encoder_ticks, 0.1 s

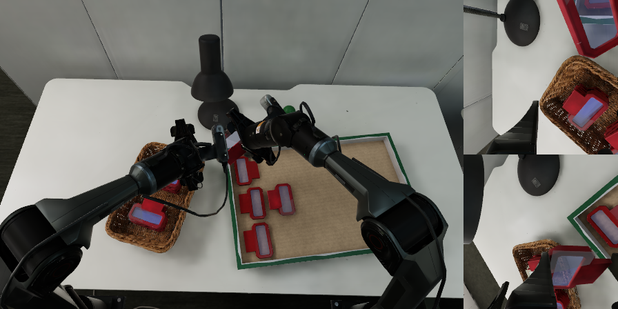R joints 33 109 -85 14 39 61, 401 -22 193, 34 43 -84, -54 -65 -54, 70. L joints -42 102 -73 33 50 16, 363 108 191, 50 10 -86, -84 -19 -51, 89. Camera 0 0 889, 46 0 -89, 2 -100 1
2420,3293,1080,2206,2492,2741,70,1571,3207,1219,2424,2620,2229,89

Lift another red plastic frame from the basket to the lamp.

2379,3383,976,2088,2660,2496,59,1724,3272,1178,2207,2695,2633,90
